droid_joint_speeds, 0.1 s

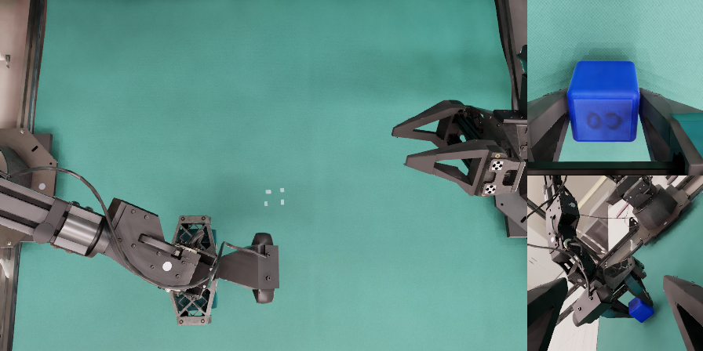R joints -3 -40 78 -2 -38 48, 1 -168 234, 1 100 1, 70 0 -71, 62. L joints -22 16 21 0 54 -23, -140 116 28, 1 1 -100, -100 -1 -1, 40. Camera -155 5 778, 22 1 -98, -1 -100 -2

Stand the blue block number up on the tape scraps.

[0.00, 0.00, 0.00, 0.00, 0.00, 0.00, 0.00, 0.25, -0.07, -0.32, 0.00, 0.40, 0.25, 0.60]
